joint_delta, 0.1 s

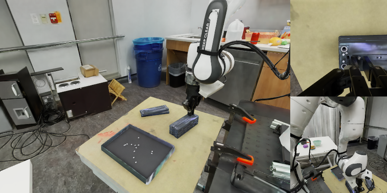R joints -24 35 -1 -146 -13 182 4, 383 -151 -43, 1 0 -100, 25 97 0, 16. Camera 180 489 398, 54 -70 -47, -81 -59 -4

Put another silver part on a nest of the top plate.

R544420520463519451543501
